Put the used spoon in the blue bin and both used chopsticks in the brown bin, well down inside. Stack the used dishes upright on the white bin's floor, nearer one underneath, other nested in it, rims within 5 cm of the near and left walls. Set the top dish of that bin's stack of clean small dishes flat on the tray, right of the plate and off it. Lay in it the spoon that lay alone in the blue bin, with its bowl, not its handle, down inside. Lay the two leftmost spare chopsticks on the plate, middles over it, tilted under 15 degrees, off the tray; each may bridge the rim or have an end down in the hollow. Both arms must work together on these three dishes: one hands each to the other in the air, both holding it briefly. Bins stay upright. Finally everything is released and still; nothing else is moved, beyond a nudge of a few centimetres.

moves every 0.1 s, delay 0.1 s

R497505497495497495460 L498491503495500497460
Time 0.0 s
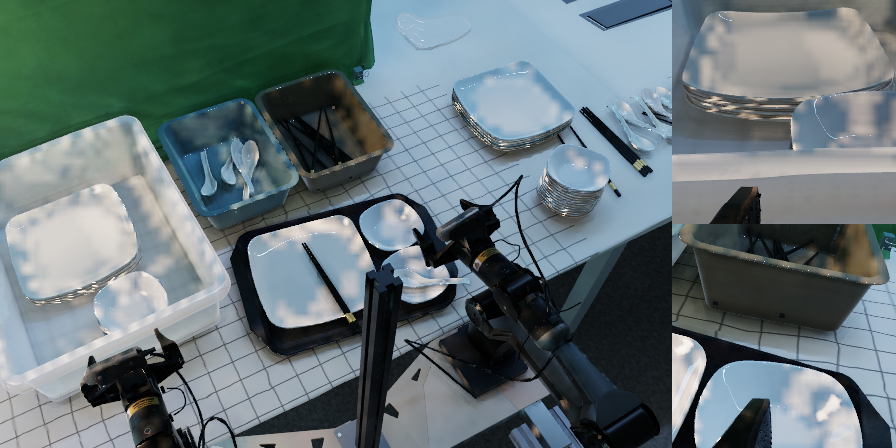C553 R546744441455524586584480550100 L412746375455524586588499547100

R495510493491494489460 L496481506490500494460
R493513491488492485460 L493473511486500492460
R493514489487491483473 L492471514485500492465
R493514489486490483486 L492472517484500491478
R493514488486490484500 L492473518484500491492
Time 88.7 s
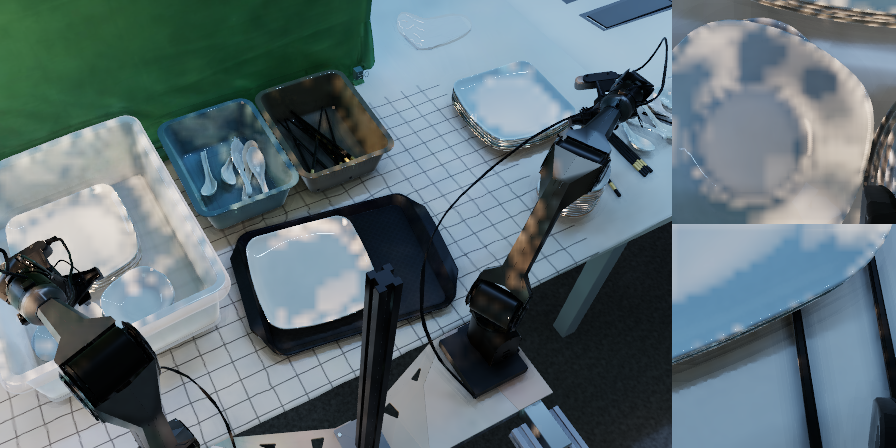C553 R642769524500591542599494513021 L385752400498591540583479552020

R484522497498492503500 L502499498509507494500
R485521497498493503500 L502500499508506495500
R487515501499495503500 L502501500506505496500
R490508503500497502500 L502503500509506492500
R491505504 L502505499513509489500
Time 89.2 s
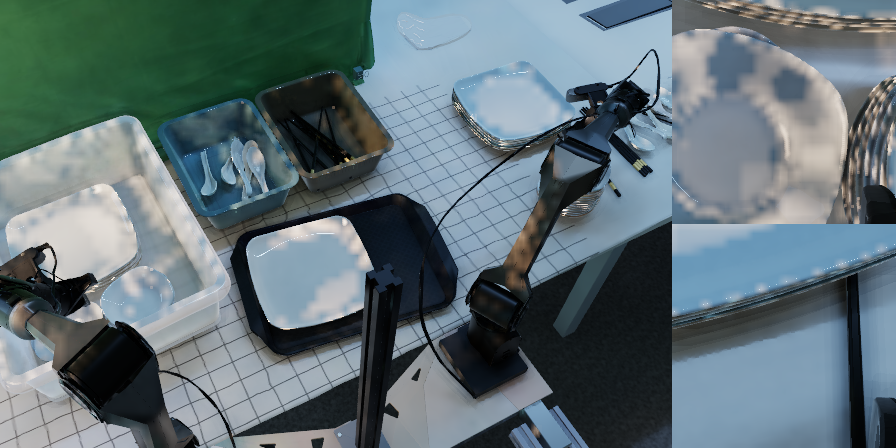C553 R639775522495592539597496522021 L385751399507586550584468544020

R492504503 L502507501512509489500
R493504503 L503508504510508491500
R493504503 L503509506508506493500
R495503503 L504509506507506493500
R497502502 L502507504506505495500
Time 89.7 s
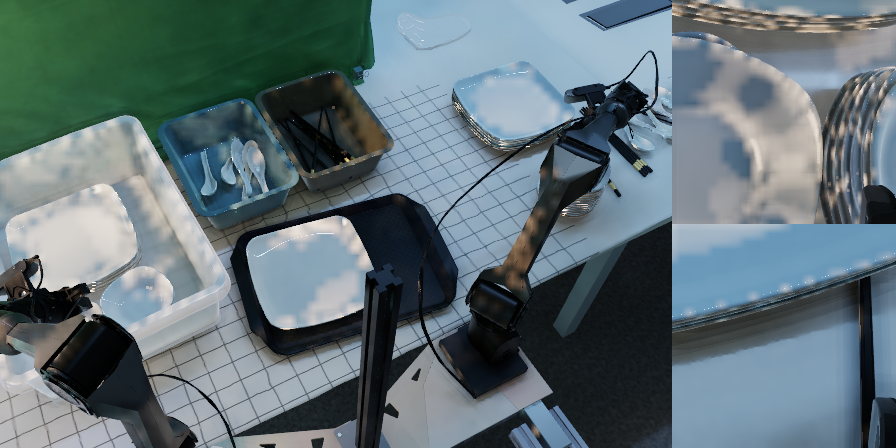C553 R638776522493592539597497523021 L386753399522577560582452532020

R498501501 L501505503504503497500
L501503502502502498500
L501503502
L501502501
L500502501
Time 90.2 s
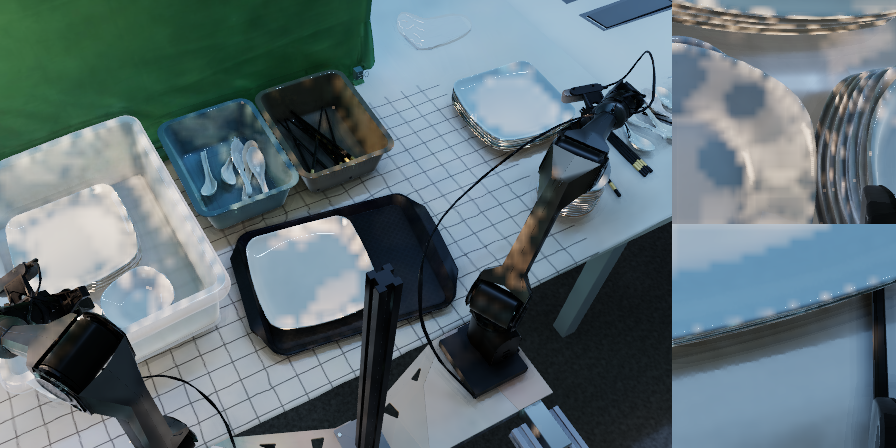C553 R636777522493592539597498523021 L386755399526574562581449528020

hold
hold
hold
hold
hold
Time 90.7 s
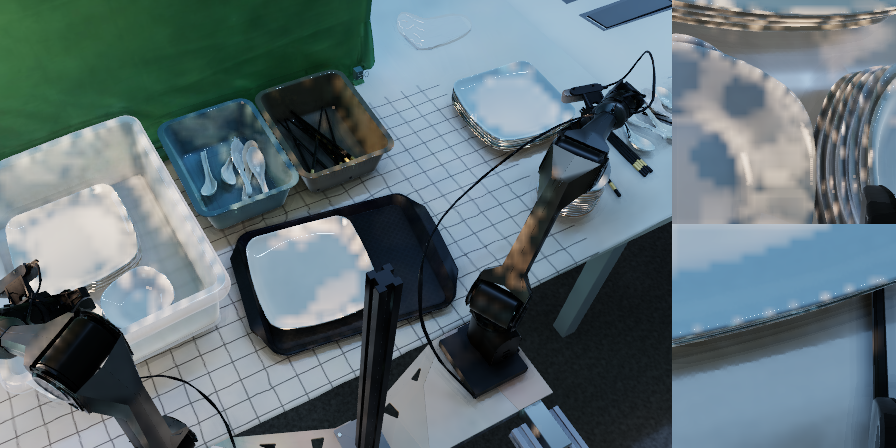C553 R636777522493592539597498523021 L387755400527574562581447527020

R498511501498499502500 L502509507502502498500
R496523502497499503500 L504519513503504496500
R495527504497498503500 L506523516503505495500
R493526505497498502500 L507523516502505496500
R495514505 L507520515502503498500
R497503504 L507517514
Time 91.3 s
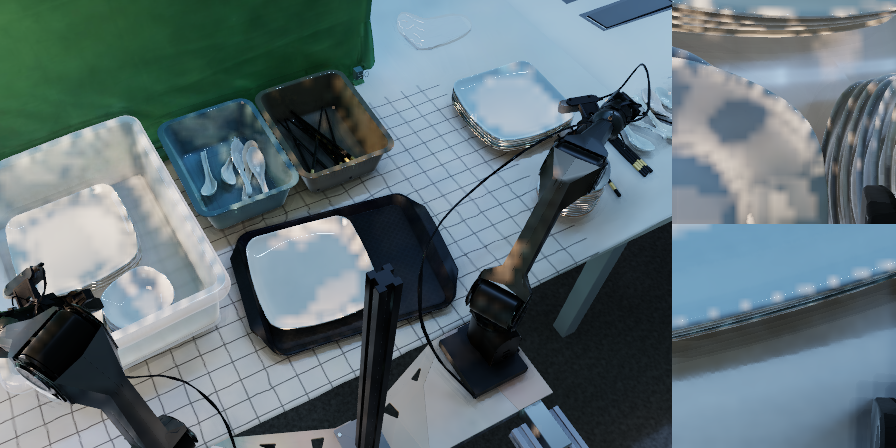C553 R636785523490593536597501524021 L388762404535569563578441521020

R498503502 L505511509
R498503502 L503506505
R498503502500500501495 L502503502499501500479
R498503501499500501495 L502503501499501500479
R498503500499500501495 L502502501499501500494
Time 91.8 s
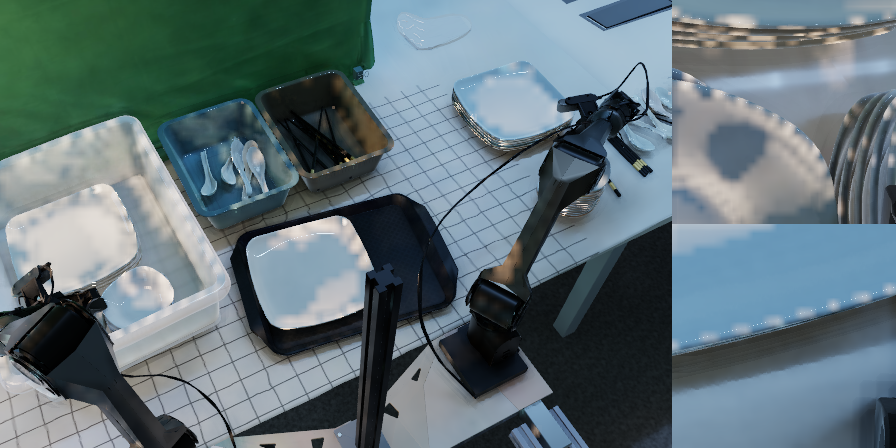C553 R636785524490593536597501524017 L389765407535568564578441520004

R498502499499500501495 L502502501
R499502498499500501495 L501502501
R500502498499500500495
R500502499499500500495
R500502499499500500495
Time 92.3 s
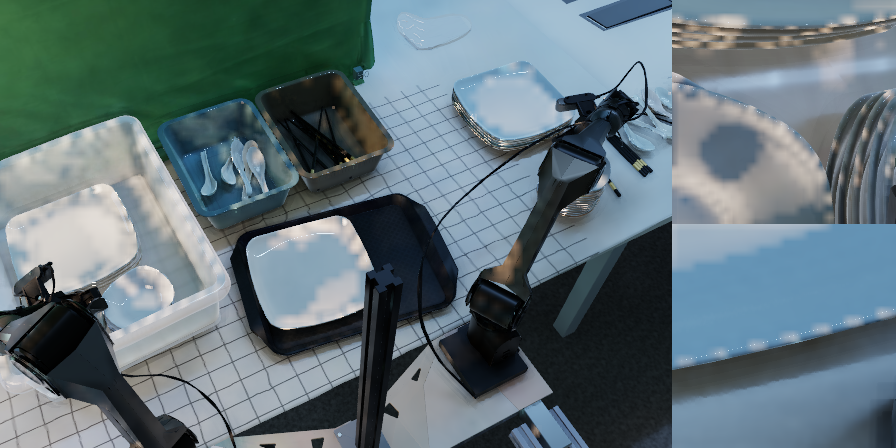C553 R635785524489593536597501525006 L389765407536568564578440520003

R500502499
R500502499
R500502499
R501502499500500500507
L500494499
L500488499
L500484499
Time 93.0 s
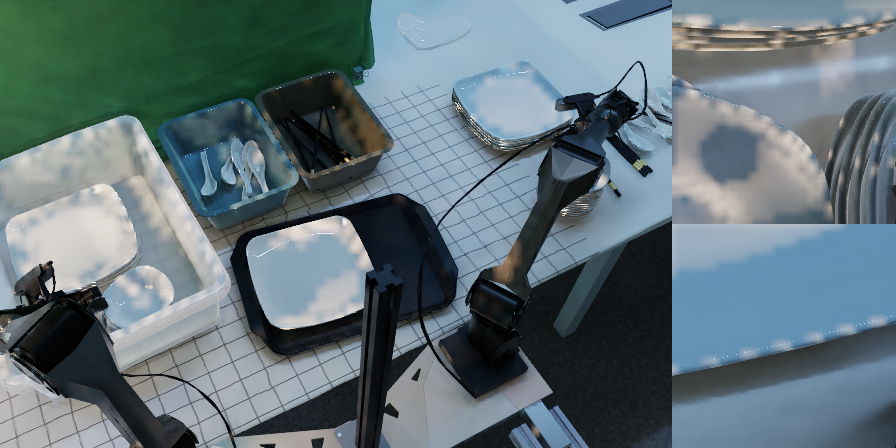C553 R635785524489593536597502525004 L389765407536569563578440520002

L500485499
L501482500
L502480501
L503479501
L503479501
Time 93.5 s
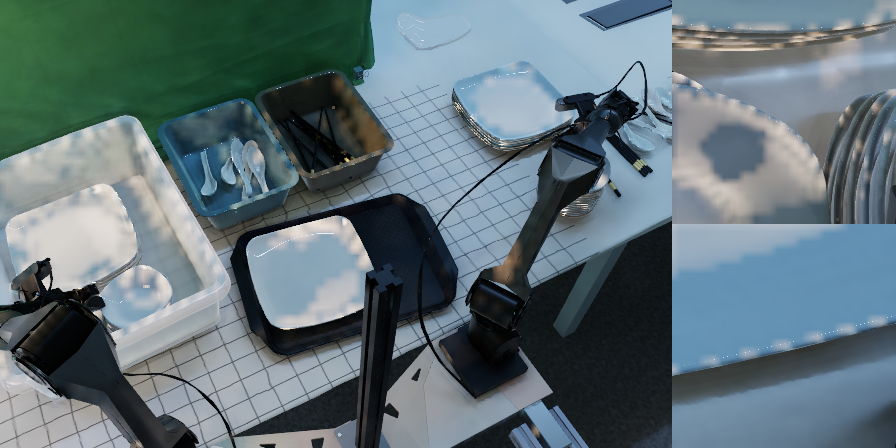C553 R635785524489593536597502525004 L389763407535570562578442522002

L504479500
L504479500
L503482500
L503485500
L503487500
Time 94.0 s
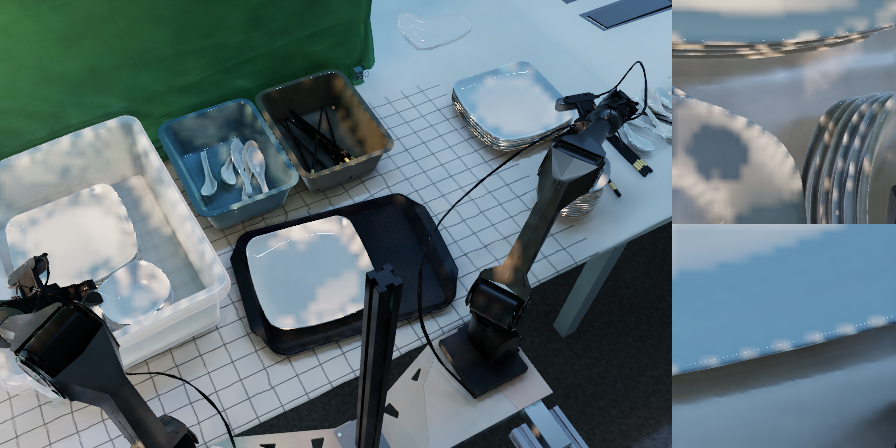C553 R635785524489593536597501525004 L389760407536570562578442522002

L503488500
L503488500
L503488500
L502490500
L500494501
L499497501
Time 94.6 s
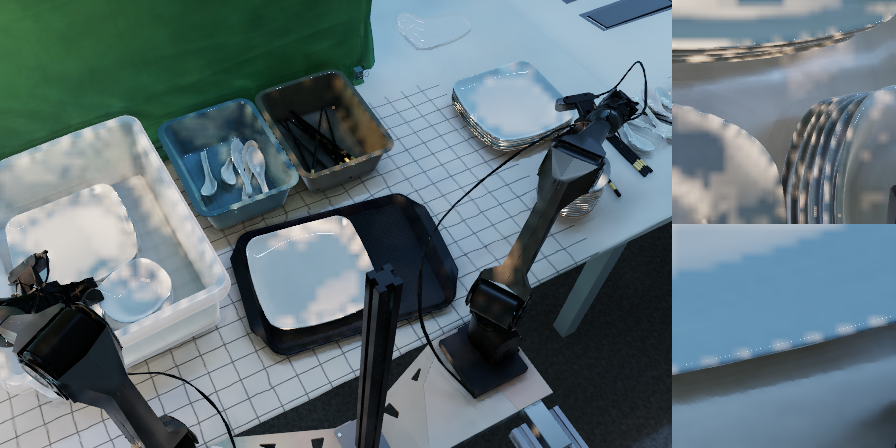C553 R635785524489593536597501525004 L390757407536569562578441520002

hold
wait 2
R509497494500503500500 L502486507501496500498
R517495489500505500500 L505472513501494499498
R522493486500506500500 L506468516501493499498
R525487484500506499500 L511467520501494498498
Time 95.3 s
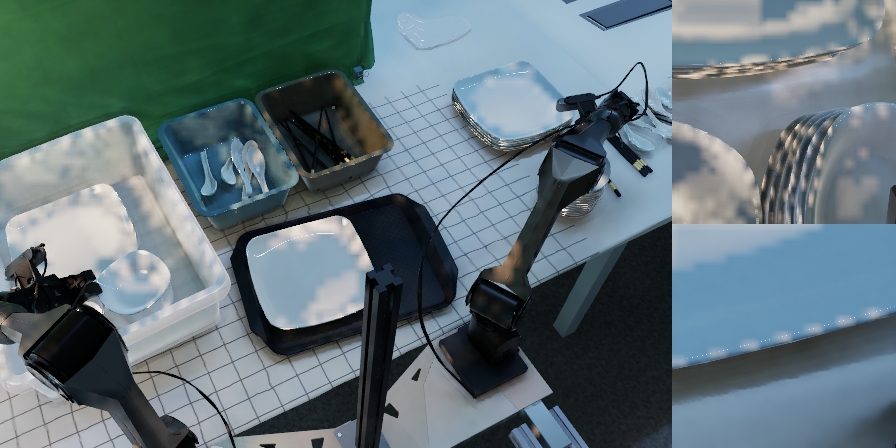C553 R636785524489592537597502524004 L390752409534569564578441523002

R525480485501506498500 L516468522501496498498
R521476488501505498500 L516472521501497498498
R519461494504503495500 L521470526
R518445500506501492500 L527468531501498498498
R515434505508498488500 L530472533500499498498
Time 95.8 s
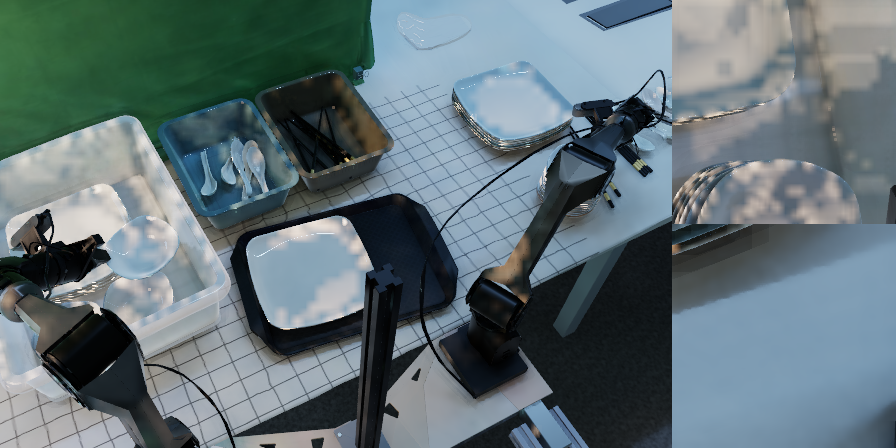C553 R644784518493593537598500518004 L397739418533567567575438525002

R512429509509495486500 L528479532
R510434509509495487500 L521487526500499500498
R504436508507492486500 L522493527500500500498
R498436506506489486500 L523496529500501500498
R494440505505489486500 L522499529
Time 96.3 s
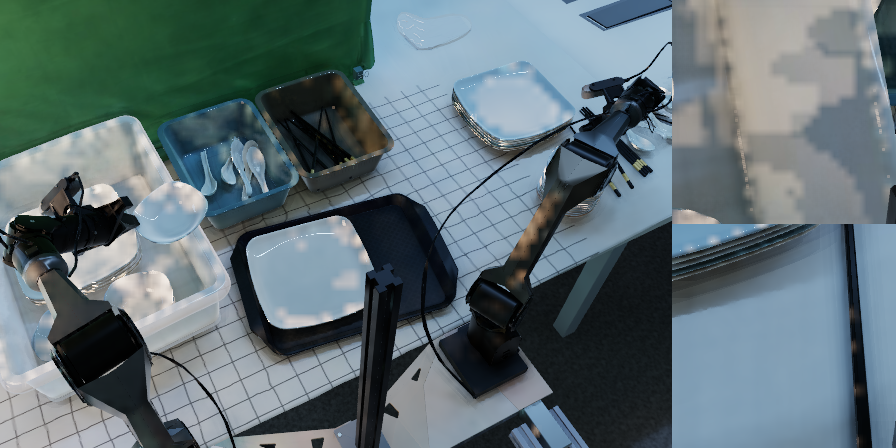C553 R648768520503591542596486523004 L410730429537565567572435523002

R485440502504488487500 L523506530499501500498
R476442499503487487500 L524511531499501500498
R473448496501487489500 L521512529
R468455493500488491500 L522514529500501501498
R464460490499488493500 L523515529501501501498
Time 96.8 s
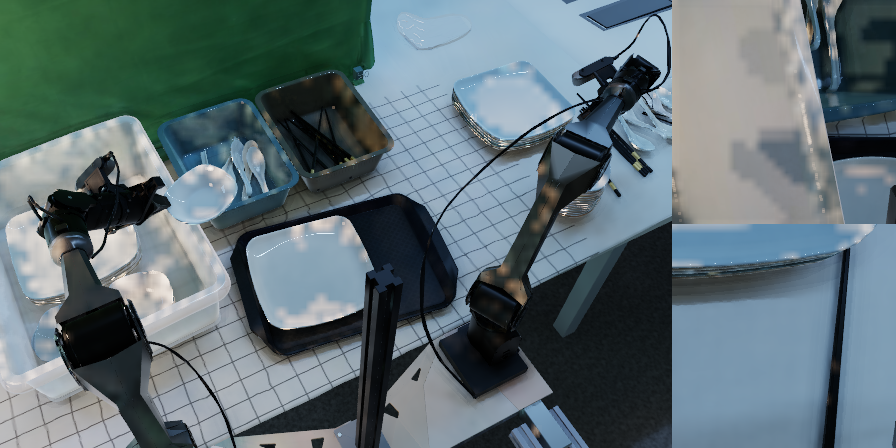C553 R641753519508590544588473539004 L421731440541565565572434521002

R462463488499489494500 L523515529
R460466487499490495500 L514511522
R458470486499491496500 L505506514
R457472485499491497500 L499503508
R471475491500494497500 L498502507
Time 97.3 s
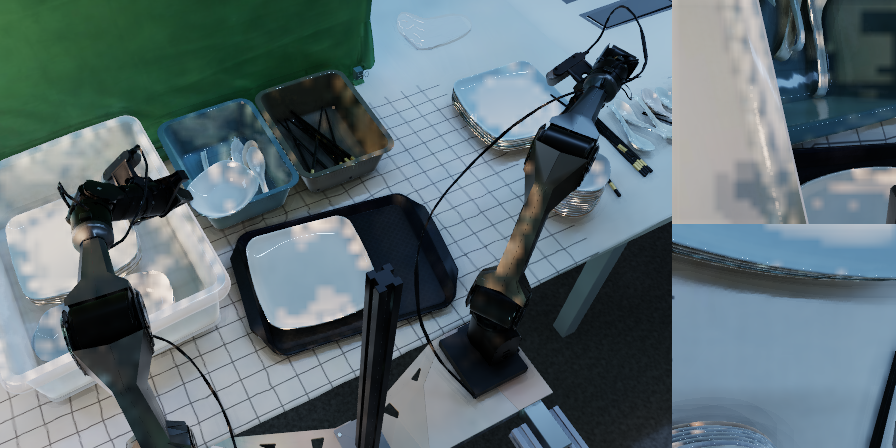C553 R626748514505592539581473552004 L429735447542565563573434519002

R471477491501494498500 L498502506
R465479488500494498500 L498502506
R460480484499494499500 L498502505
R472479490501495498500 L499502503
R471480491501496499500
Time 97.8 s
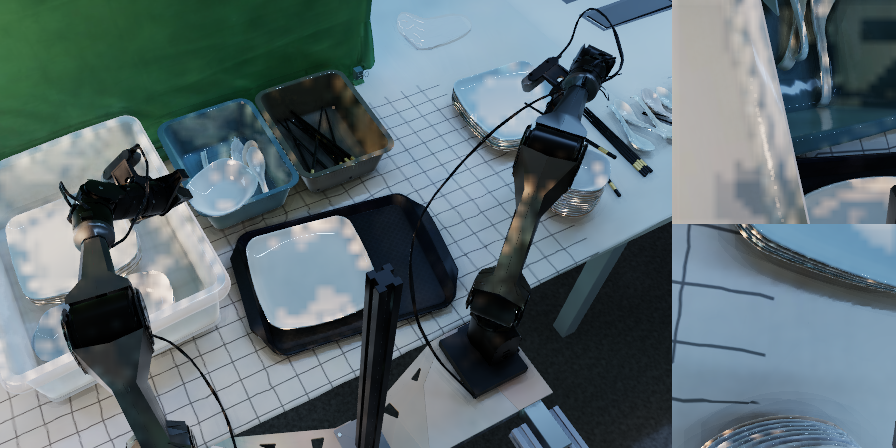C553 R612747508502594534576476561004 L428735448540565565573435520002

R466482488501496500500
R461484484500495500500
R471483490502496499500
R471483491502497499500
R468484489502497500500
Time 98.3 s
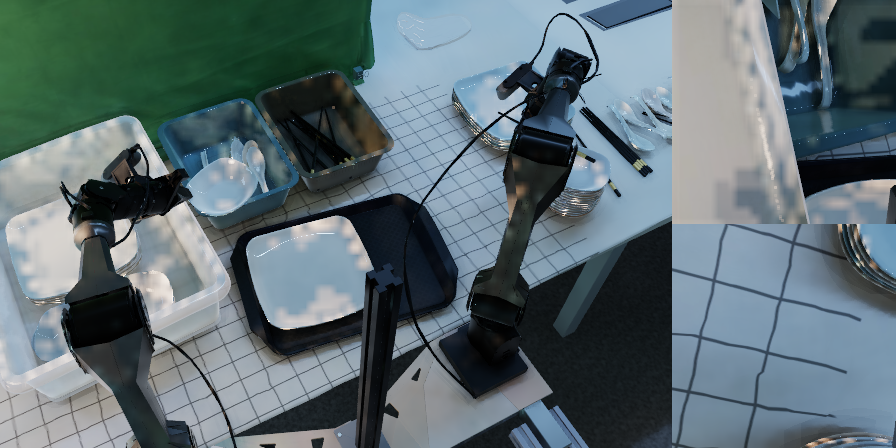C553 R599747503497595530571481568004 L428735448540565565573435520002

R463486486502496500500
R472485491502497500500
R471485491503497500500
R467487489503497500500
R462488485502496501500
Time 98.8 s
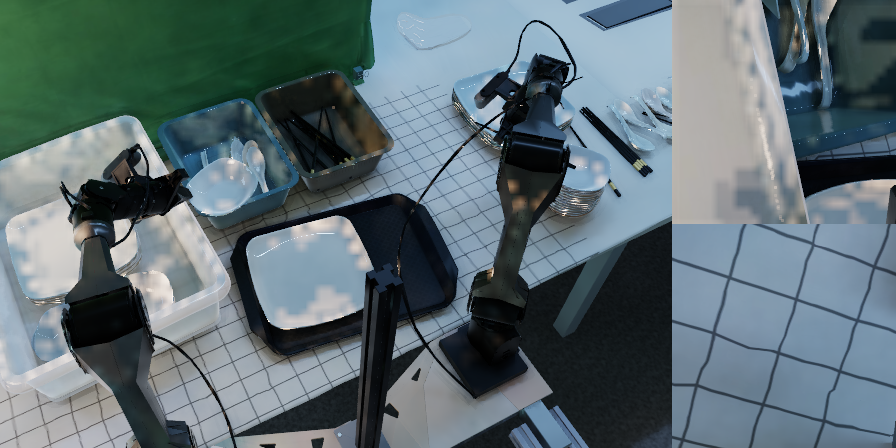C553 R586748497494596526568484572004 L428735448540565565573435520002

R472486491503497500500
R473487491503497500500
R469488489503497501500
R464490486503496501500
R473488491503497501500
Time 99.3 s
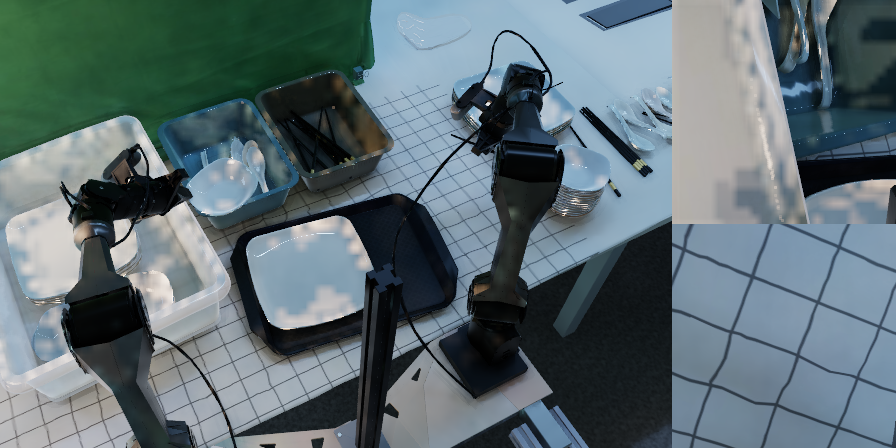C553 R573750490491597523563488577004 L428735448540565565573435520002

R473489491503497501500
R469490489503496501500
R463492485503496502500
R472490490504497501500
R472490490504497502500
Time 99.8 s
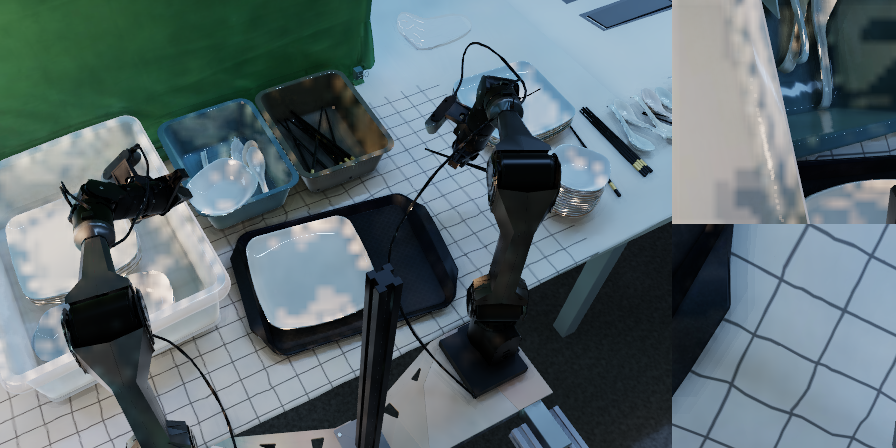C553 R560753484488597519557491582004 L428735448540565565573435520002

R468491489504496502500
R463492485503495503500
R472490491504497502500
R472490490504497502500
R468491488504496503500
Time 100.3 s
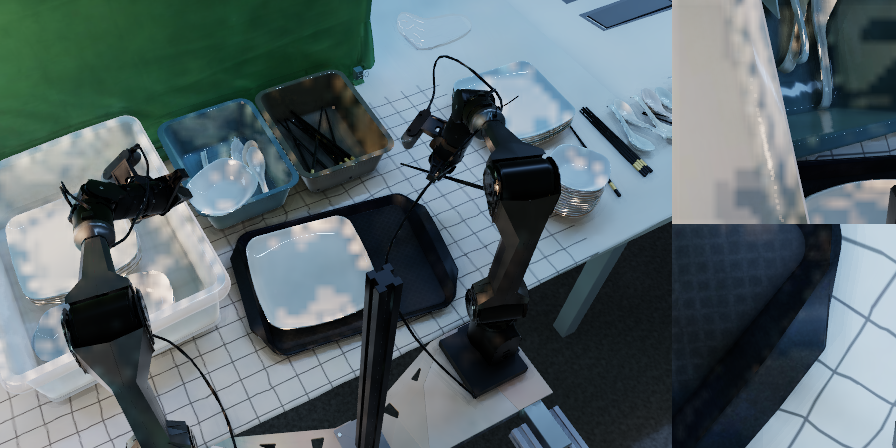C553 R548755477485597517551493586004 L428735448540565565573435520002

R463493484503495504500
R472491490503497503500
R471491490503497504500
R467492487504497505500
R462493483503496505500
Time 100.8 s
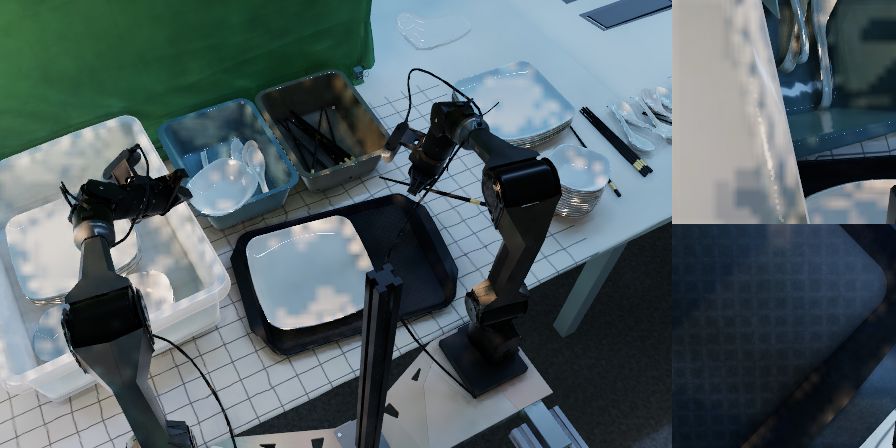C553 R537758471483597514545495589004 L428735448540565565573435520002

R470491489503497505500
R470491489503497505500
R466492486503497505500
R460494482502496506500
R470492488502498505500
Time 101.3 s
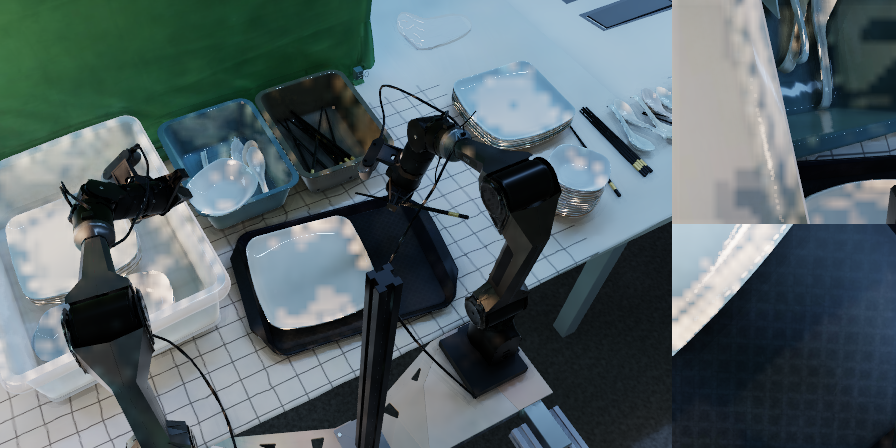C553 R525761463480597512538497592004 L428735448540565565573435520002

R470492488502498505500
R466494485502497505500
R461497480501496506500
R470495486501497505500
R470495486501497505500
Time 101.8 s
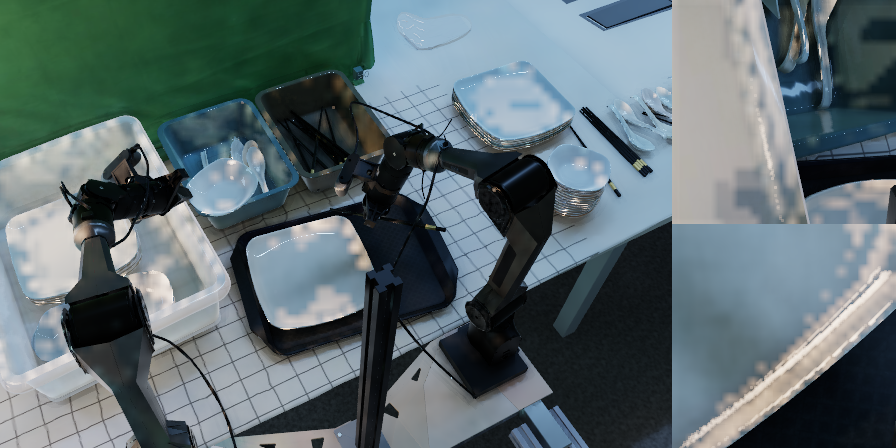C553 R513763455476597510531498595004 L428735448540565565573435520002

R466496483501497506500
R461497479501496506500
R470495486501498505500
R470495486500498505500
R466496483500498506500
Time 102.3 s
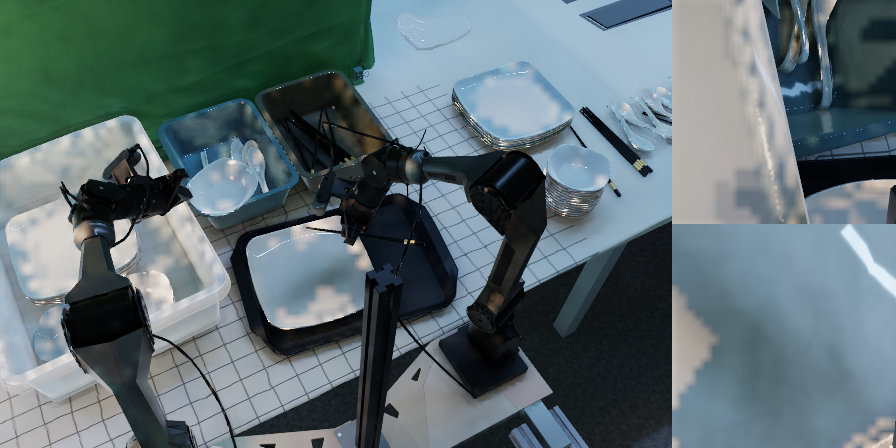C553 R502767447473596507524500597004 L428735448540565565573435520002

R459496480501497507500
R467492486501498507500
R466492487501498507500
R462492485501497507500
R458493482501497508500
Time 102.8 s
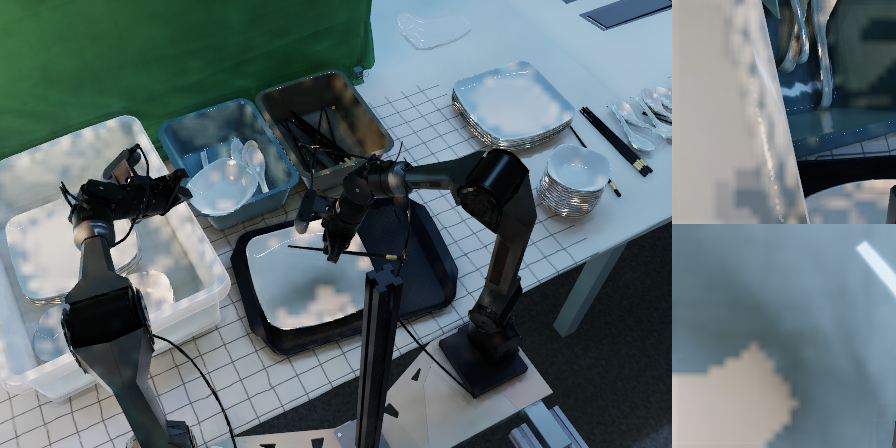C553 R492771439471596504519502598004 L428735448540565565573435520002

R466490488501498507500
R470492490501499507500
R472493491501499507500
R472494491501499507500
R473493492501500507500
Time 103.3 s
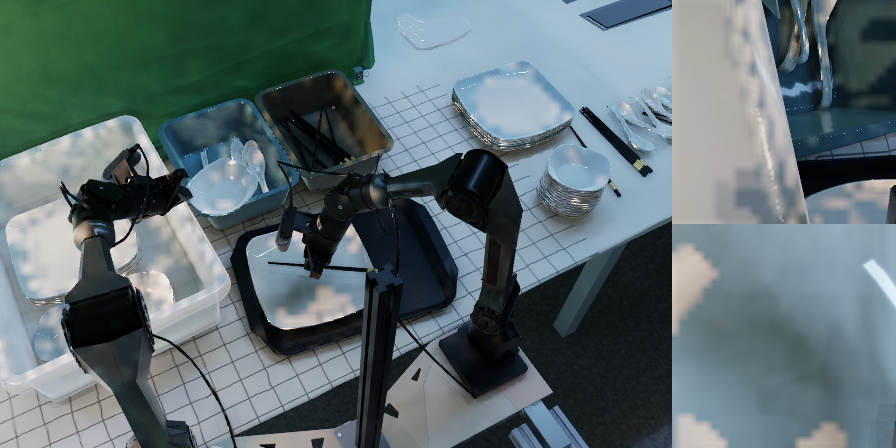C553 R483775433468595502513502599004 L428735448540565565573435520002

R478489497501501506500
R482490499501501506500
R484491501501501506500
R485493501501501505500
R487494500501501505500
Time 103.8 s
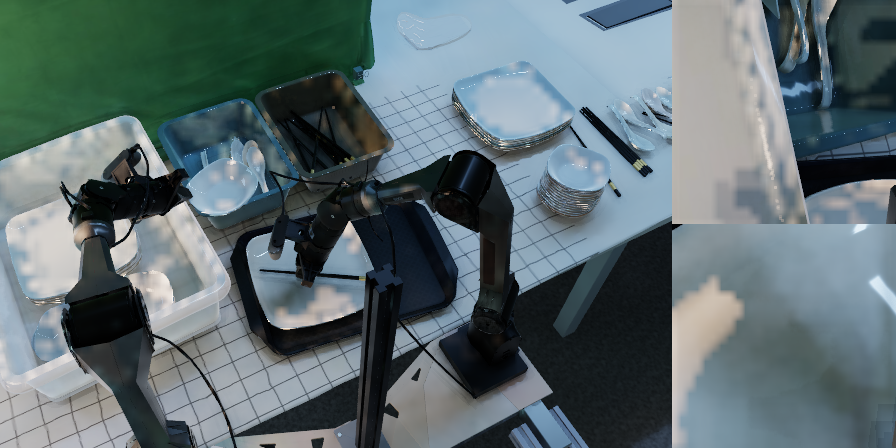C553 R480778431467594502513502599004 L428735448540565565573435520002

R488494500501500505500
R488495500501500505500
R489494500501500504500
R490491500501500504500
R492490499500500503500
